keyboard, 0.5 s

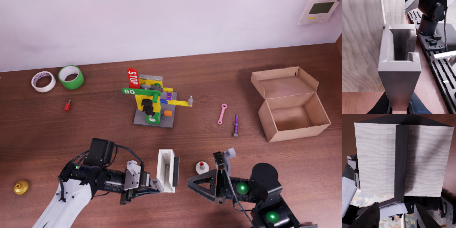R 42 702 162, -98 11 16, 11 99 -4, 34. L -59 746 158, 91 40 -8, -6 -7 -100, 13. Camera 919, -2 88 47, 100 2 0

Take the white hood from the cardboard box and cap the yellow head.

R> a12 f2 w2 x1 L> x13
